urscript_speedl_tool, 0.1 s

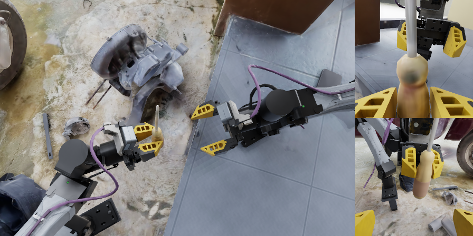R 56 552 100, -96 7 -27, -26 6 96, 72. L -53 559 89, 94 6 34, 35 -19 -92, 28. Camera 976, 0 97 24, 100 0 0

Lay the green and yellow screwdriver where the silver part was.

speedl(in_tool([-0.008, 0.008, 0.003, -0.04, 0.02, -0.01]), a=5) # right
rq_move(56) # right
speedl(in_tool([-0.008, 0.009, 0.026, -0.06, 0.05, 0.05]), a=5) # left
rq_move(255) # left
